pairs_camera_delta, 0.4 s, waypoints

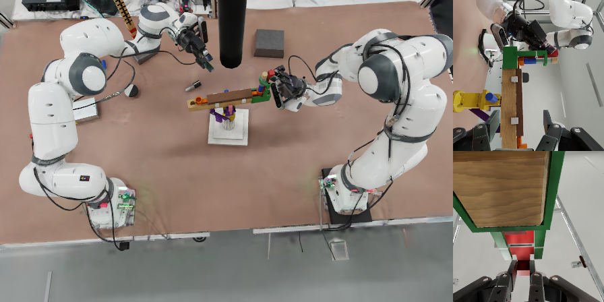R 163 -262 876, -67 -9 -74, 19 94 -28, 18. L -62 -338 984, 64 73 -24, 0 -30 -95, 60. Camera 1164, 0 -29 -96

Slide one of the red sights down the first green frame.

R: position x=+1 y=+1 z=+0 rotation rx=+0.5 ry=-0.2 rz=+0.2 grip=+26 | L: position x=+0 y=+0 z=+0 rotation rx=+0.0 ry=-0.1 rz=+0.0 grip=-1
